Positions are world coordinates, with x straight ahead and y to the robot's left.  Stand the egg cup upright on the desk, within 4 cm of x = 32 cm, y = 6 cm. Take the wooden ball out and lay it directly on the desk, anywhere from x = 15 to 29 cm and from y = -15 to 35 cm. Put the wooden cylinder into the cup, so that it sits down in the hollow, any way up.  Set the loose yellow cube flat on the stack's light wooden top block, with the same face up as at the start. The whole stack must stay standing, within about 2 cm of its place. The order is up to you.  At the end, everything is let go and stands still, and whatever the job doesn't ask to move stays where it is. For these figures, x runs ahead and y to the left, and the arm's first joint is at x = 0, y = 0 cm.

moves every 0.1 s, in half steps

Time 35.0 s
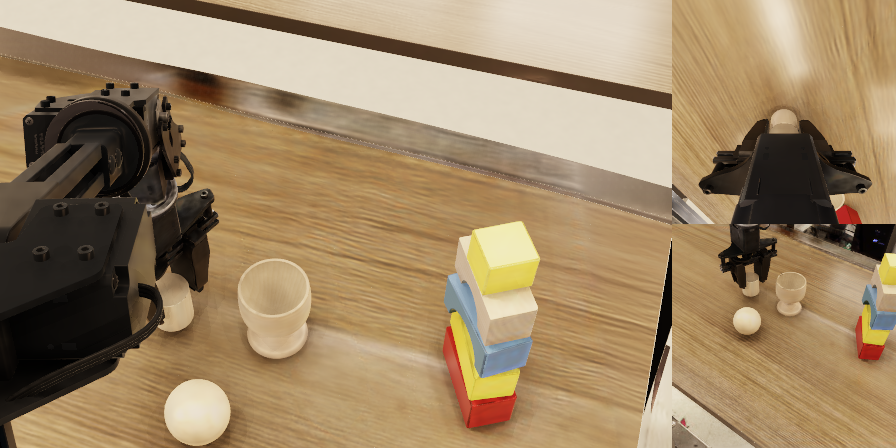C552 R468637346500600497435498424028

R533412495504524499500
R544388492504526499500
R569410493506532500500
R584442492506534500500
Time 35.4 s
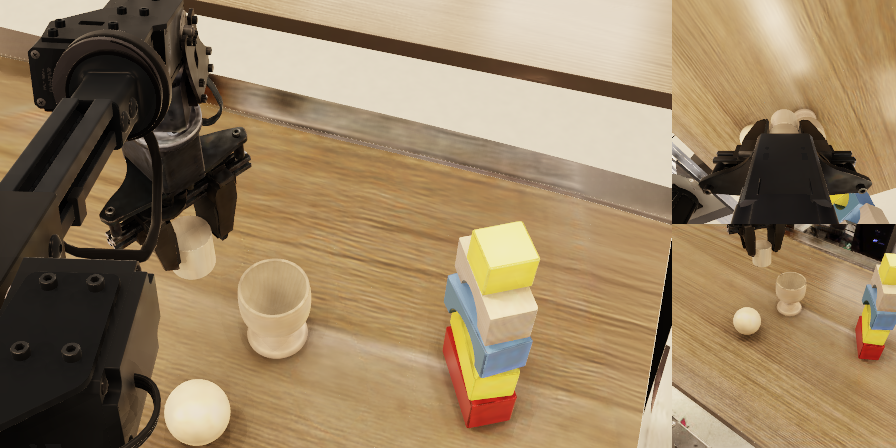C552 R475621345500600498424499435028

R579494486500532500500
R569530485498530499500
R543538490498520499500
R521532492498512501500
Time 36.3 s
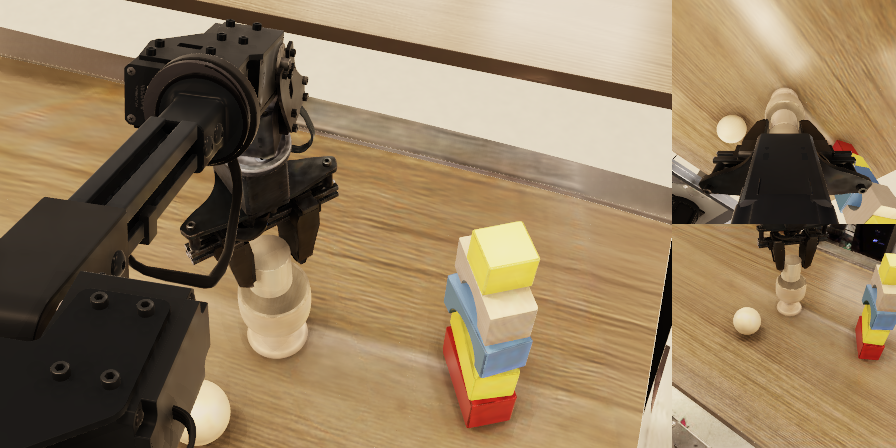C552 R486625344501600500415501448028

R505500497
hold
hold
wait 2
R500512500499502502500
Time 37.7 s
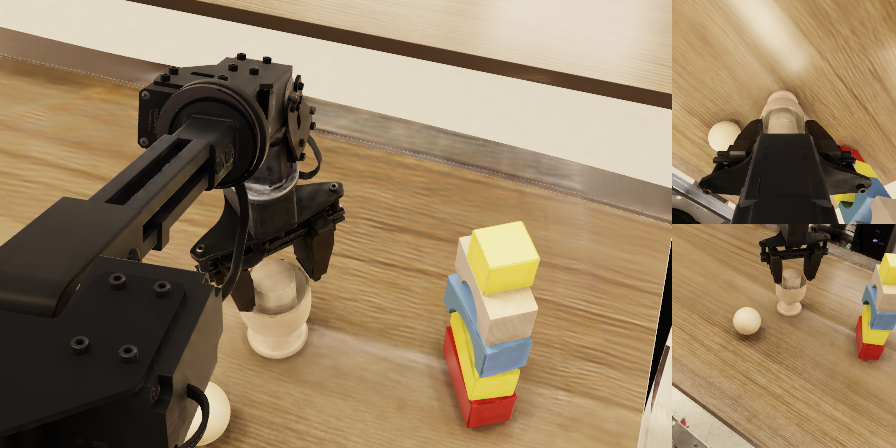C552 R486630343501600500414501449040

R496504499
hold
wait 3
R501482504502500501500
R500464508504500499500
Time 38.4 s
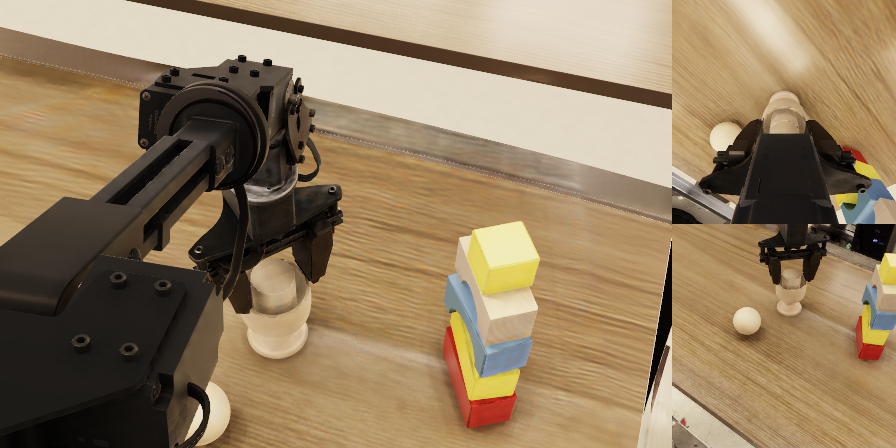C552 R486630343500600499414499450041

R494446507504498499509
R486434506504496499509
R472428508504496499505
R466428509
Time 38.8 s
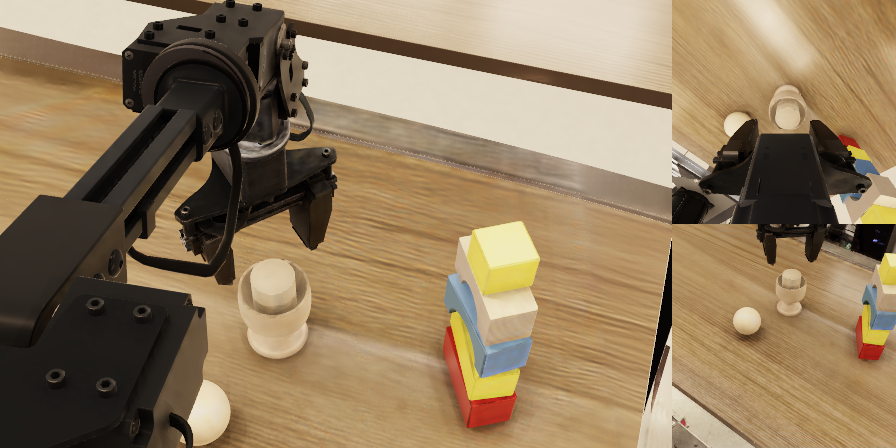C552 R484620344499600498413498450049

R466446509
R471464506
R482480503
R491488502
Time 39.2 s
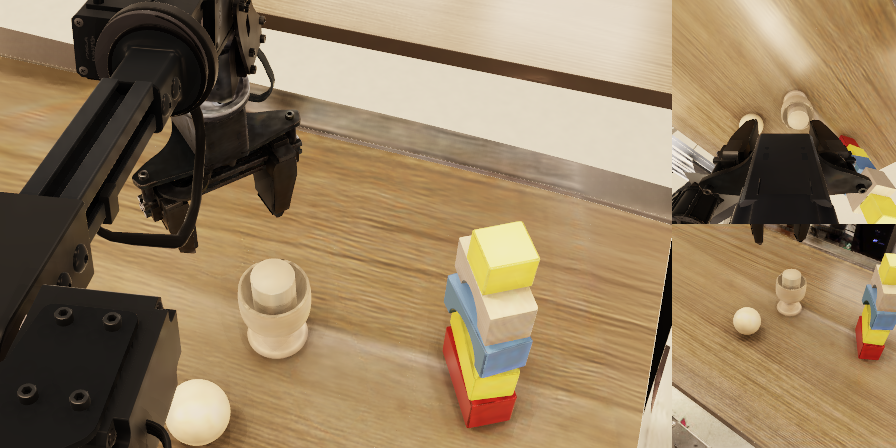C552 R480615345499600499414499449049

R496492501
R498492499
R498492499
R498494501
R498496501
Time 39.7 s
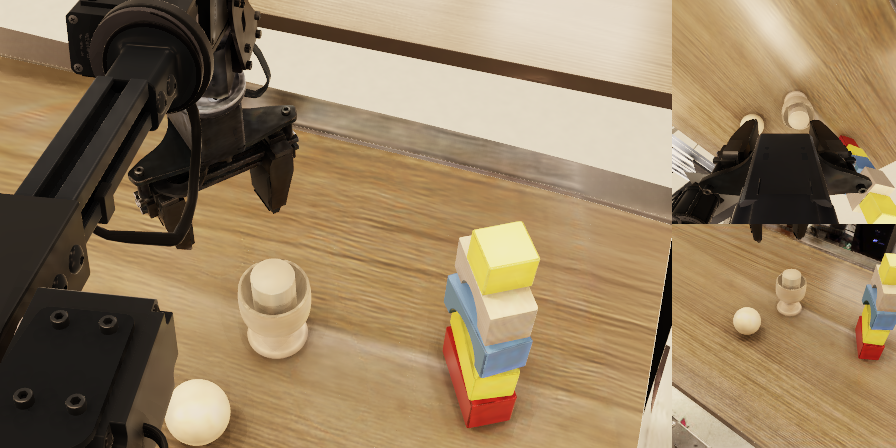C552 R479615345499600499414499449049

hold
hold
hold
hold
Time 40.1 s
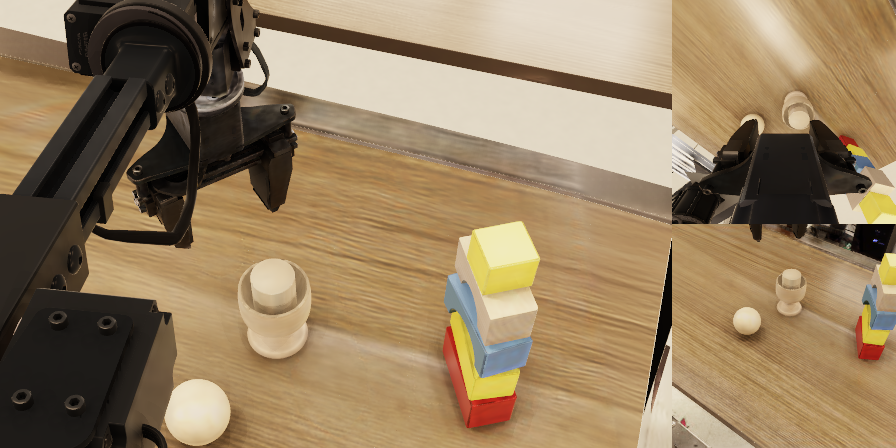C552 R479614345499600500414499449049

hold
hold
hold
hold
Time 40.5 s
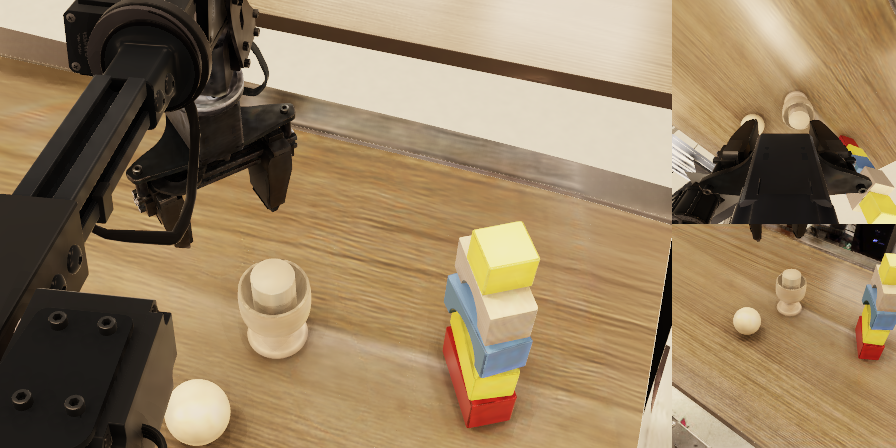C552 R479614345499600500414499449049

hold
hold
hold
hold
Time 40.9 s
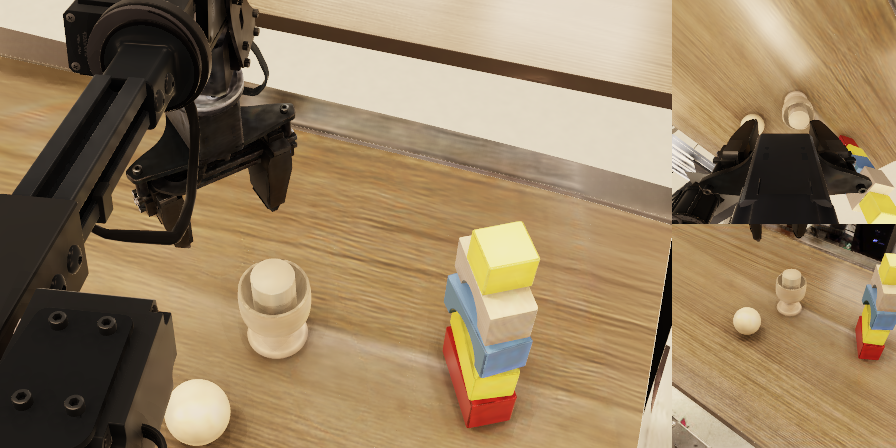C552 R479614345499600500414499449049

done
